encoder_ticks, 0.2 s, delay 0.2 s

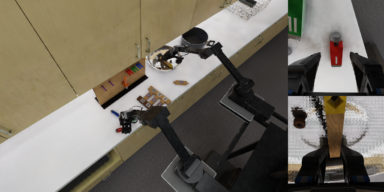R joints -8 71 -42 -167 -36 -14, 660 -373 30, 46 6 -89, 4 100 9, 23. L joints -4 47 6 26 33 98, 469 318 23, 12 23 -97, -84 54 3, 57. Camera 85 525 1132, 35 -39 -86, -75 -67 0
1954,2851,1573,145,1642,1886,23,2007,2587,2111,2347,2418,3160,57

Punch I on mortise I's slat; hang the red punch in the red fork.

1954,2851,1577,147,1641,1882,7,2016,2602,2099,2354,2411,3151,58
